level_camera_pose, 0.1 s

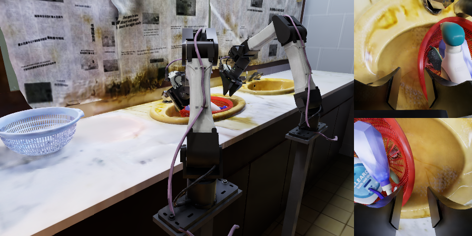R 265 303 1270, -48 85 21, 76 28 58, 45. L 14 316 1068, -41 52 75, 70 -35 62, 44. Camera 367, 0 33 94, 100 0 0
R566576567452585521576528558045 L504579517459552575570465562044

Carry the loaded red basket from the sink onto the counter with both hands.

R566574569451584524576528559044 L505573521462547580572461557044
